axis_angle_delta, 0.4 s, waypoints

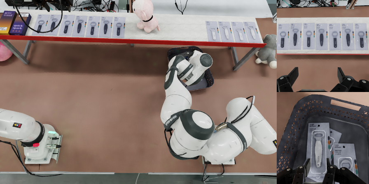R 449 -353 48, 40 5 -91, 36 -93 11, 40. L 460 310 520, 24 0 -97, -2 -100 0, 88. Camera -165 -25 1075, 40 -2 -92, 0 -100 2

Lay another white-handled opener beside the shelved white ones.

right position: 0.9 0.4 -2.2; rotation: 0.61 -0.53 -0.59 0.3; gripper: 4.0
left position: 0.0 0.0 0.0; gripper: 8.9
